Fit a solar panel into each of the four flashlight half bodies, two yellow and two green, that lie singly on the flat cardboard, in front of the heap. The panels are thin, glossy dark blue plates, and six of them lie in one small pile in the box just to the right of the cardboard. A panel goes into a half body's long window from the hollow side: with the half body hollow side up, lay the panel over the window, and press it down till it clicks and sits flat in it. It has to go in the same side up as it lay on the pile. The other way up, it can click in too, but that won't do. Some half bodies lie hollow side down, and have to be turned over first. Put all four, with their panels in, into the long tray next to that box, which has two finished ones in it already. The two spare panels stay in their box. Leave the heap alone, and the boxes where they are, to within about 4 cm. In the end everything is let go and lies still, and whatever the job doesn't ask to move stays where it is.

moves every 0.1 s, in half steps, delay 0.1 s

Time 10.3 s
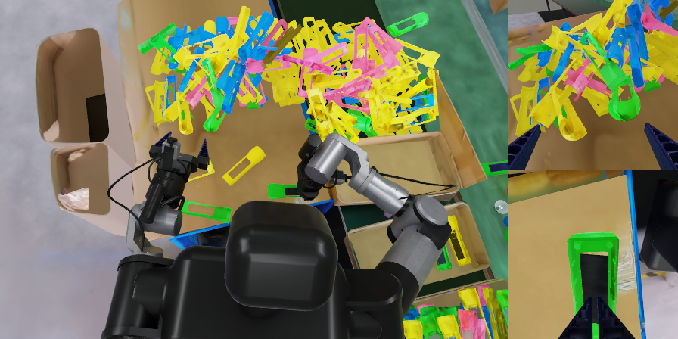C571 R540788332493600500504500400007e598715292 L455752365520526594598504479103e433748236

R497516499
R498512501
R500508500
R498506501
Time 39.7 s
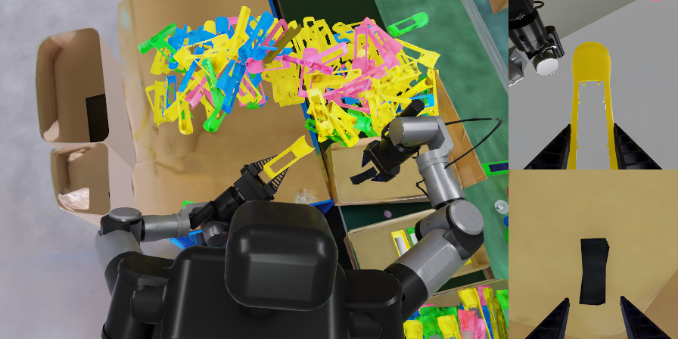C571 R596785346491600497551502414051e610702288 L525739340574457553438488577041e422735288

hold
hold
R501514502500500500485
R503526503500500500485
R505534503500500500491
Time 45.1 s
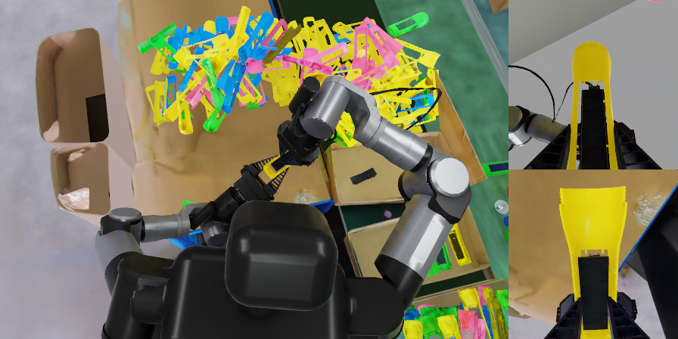C571 R525738340483598502561512422028e592677306 L525739340574458553438488577041e422735288

hold
hold
hold
hold
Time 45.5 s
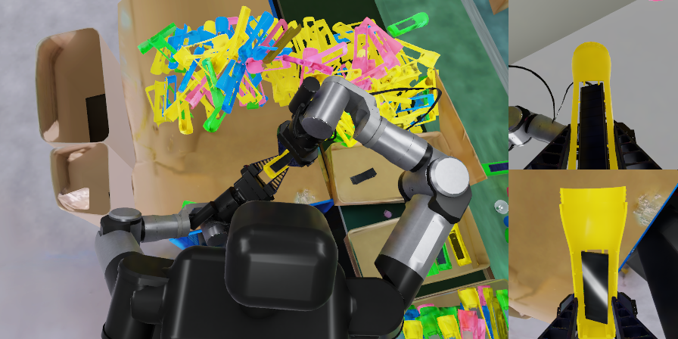C571 R525738340483598502561512422034e592677306 L525739340574458553438488577041e422735288

R499502498500500500472
R497504497500500500472
R495510497500500500484
R495516497
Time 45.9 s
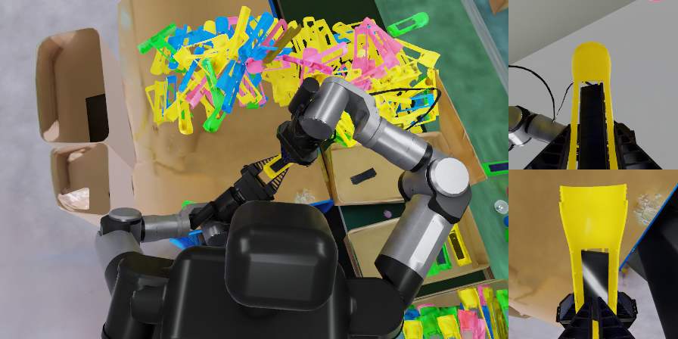C571 R524738340483598502562513422006e592677306 L525739340574458553438488577041e422735288

R497518497
R497516499
R497512499
R499510498
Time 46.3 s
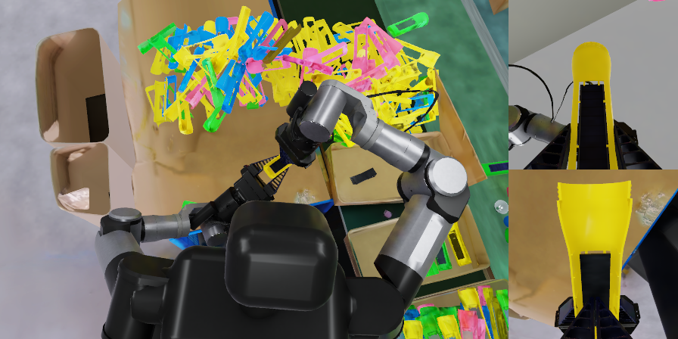C571 R523740340483598502562513422004e592678306 L525739340574458553438488577041e422735288

R499508498
R500506500
R500504500
hold
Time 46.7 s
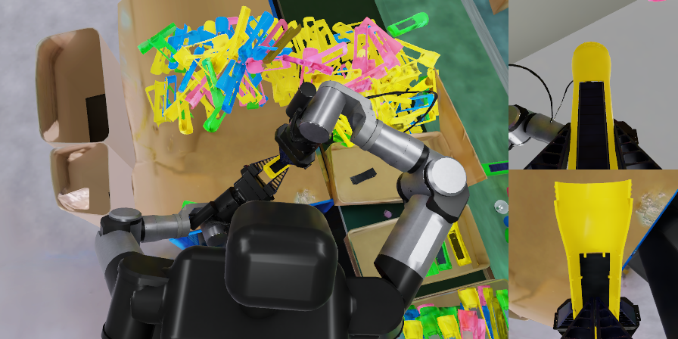C571 R523741340483598502562512422004e592679306 L525739340574458553438488577041e422735288

R502492499
R504480499
R504474499
R503474501
R503484501
R501492502
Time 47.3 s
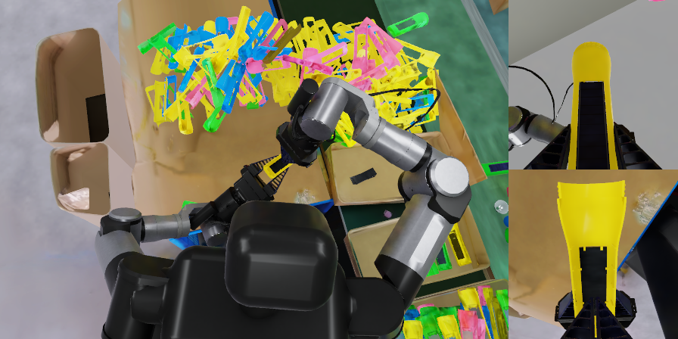C571 R524738339483598502562512422004e592677306 L525739340574458553438488577041e422735288

hold
hold
R503498503500500500540
R506498504498500501540
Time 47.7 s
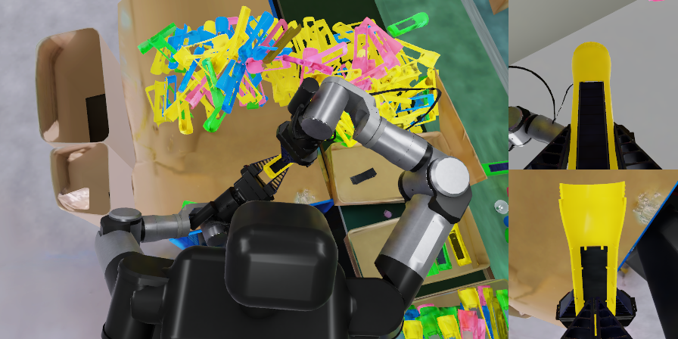C571 R524737340483598502562512422010e592677306 L525739340574458553438488577041e422735288

R512500511499500503540
R517500513497500503521
R515510512497502503509
R509518509
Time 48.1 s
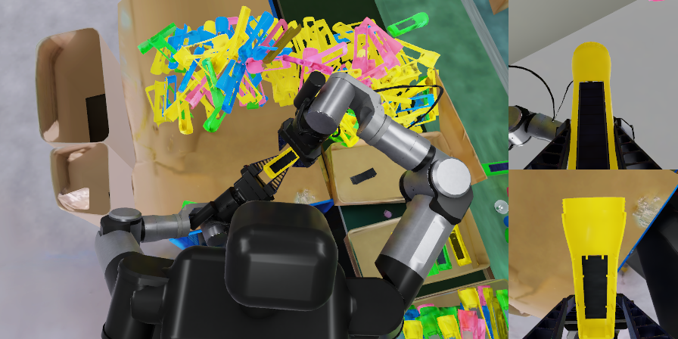C571 R527737342481598501562512422055e593677306 L525739340574458553438488577041e422735288

R504522505
R501522502
R498516501
R497512499
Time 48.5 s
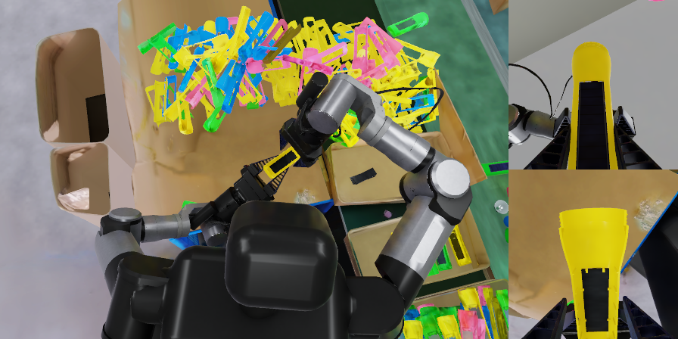C571 R527740343481598500561512422056e594679306 L525739340574458553438488577041e422735288

R500506500
R500506500
R500504500
hold
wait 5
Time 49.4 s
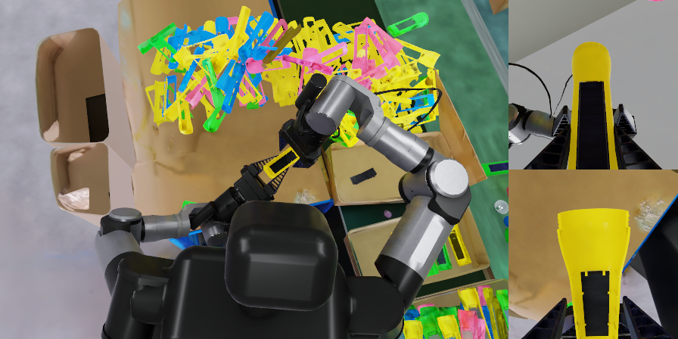C571 R527741343481598500561512422056e593680306 L525739340574458553438488577041e422735288

hold
R500500500500500500477
R500500500500500500477
R500500500500500500485
R500498500500500500491
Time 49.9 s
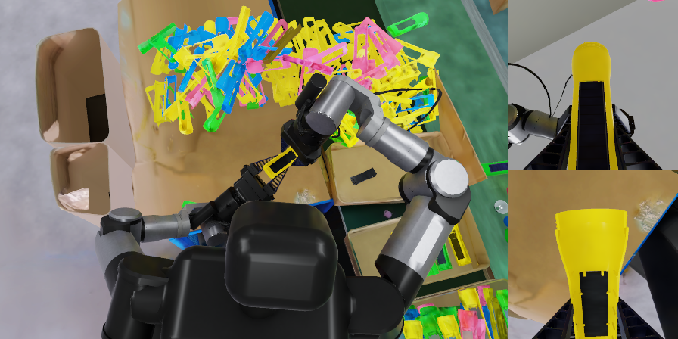C571 R527742343481598500561512422042e593680306 L525739340574458553438488577041e422735288

R500498500500500500492
R500500500500500500492
L502500499500500500530
L502500499500500500530
L500502500500500500521
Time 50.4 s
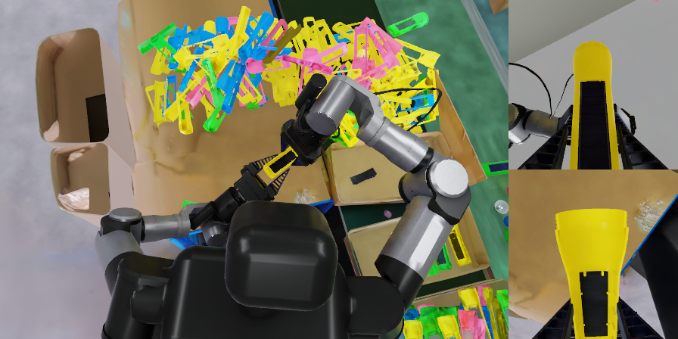C571 R527742343481598500561512422042e593680306 L525739340574457553438488577057e422735288

hold
hold
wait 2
R504482499 L484510490496500506500
R506462498 L470518480491500511500
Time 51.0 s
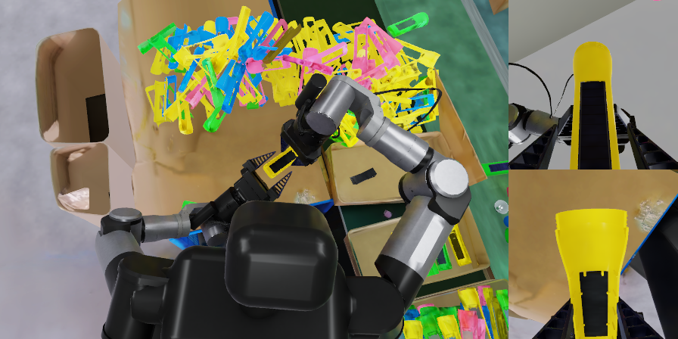C571 R527741342481598500561512422042e594679305 L524739340574458553438488577069e421734287

R534454482502490499490 L449512479520494527500
R563458460504478499490 L438496478549490541500
R587496439504470494490 L434486492572486546500
R596528426504464494490 L442476498584488544500
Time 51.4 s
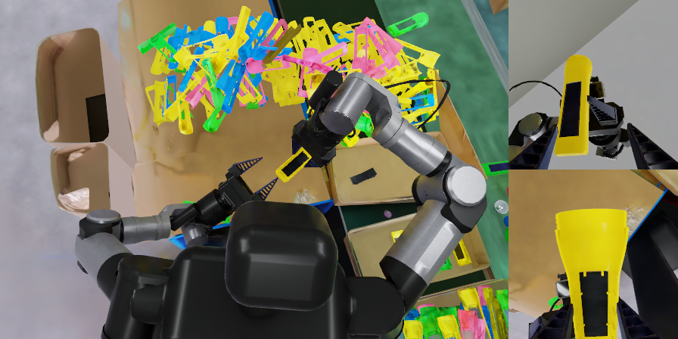C571 R537734337482598500570512429042e601676300 L514740335580464548440457567069e409728285

R601544416504462492490 L443480500588488544500
R599542419504464494490 L444488496589490546500
R599542419504464494490 L442502483587496547500
R599542419504464494490 L438510478587498547500
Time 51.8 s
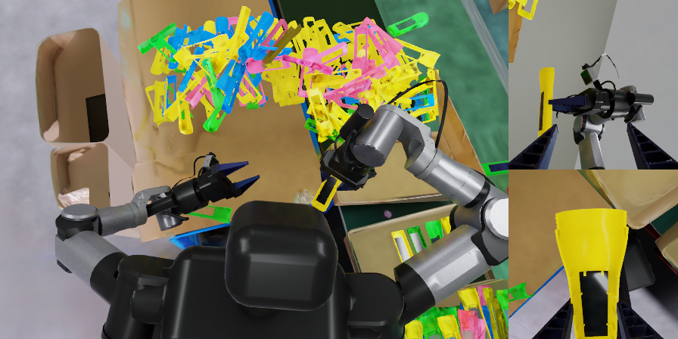C571 R558742321487599499587511452042e616674284 L503738333589466530460410518069e400718286

R599542419504462492490 L436534466587504547500
R600542420504464492490 L437550456586510549500
R599542419504464492490 L435572456584516550500
R603544415504464492490 L436582458582522549500
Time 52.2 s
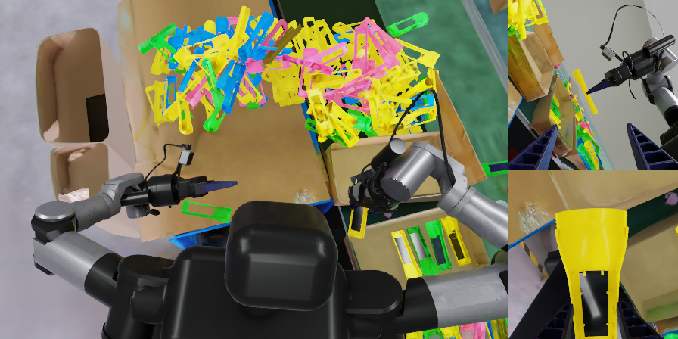C571 R576749308491600501596509475042e625668264 L491744326598484512489407464069e393707285

R603544415504464492490 L430588468583526546500
R603544415502466493490 L425592478584530544500
R598548415502468493490 L414590495582536542500
R597552417502468493490e467442469 L406586504579538541500
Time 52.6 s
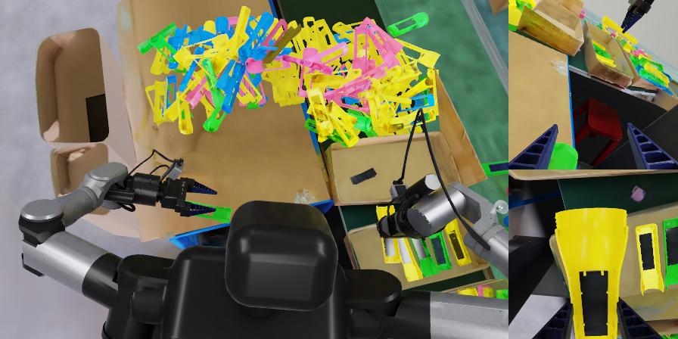C571 R597758292496600503600504504042e622652244 L477763317598517492502445416069e390700284

R568560437501478496490e485476501 L413570510568536534500
R545566458499490496490 L423560511556532528500
R515552480 L449538511538520519500
R503536491 L467522509521510512500
